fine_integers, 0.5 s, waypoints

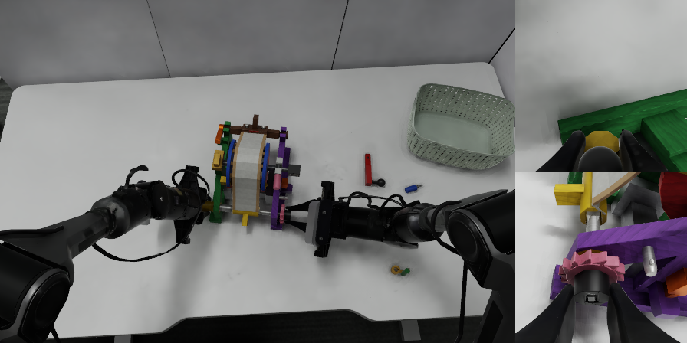R 304 -55 45, 32 80 -51, 92 -15 35, 19. L 330 125 51, 30 -29 -91, 92 -15 35, 20. Camera 14 11 861, 43 0 -90, -4 -100 -2
30364,-5502,4468,-16956,-17640,-12953,1916,33036,12501,5063,21022,17106,705,1991

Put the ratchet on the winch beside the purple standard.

30508,-5313,4602,-16904,-17656,-13006,3416,33035,12495,5065,21023,17103,705,0
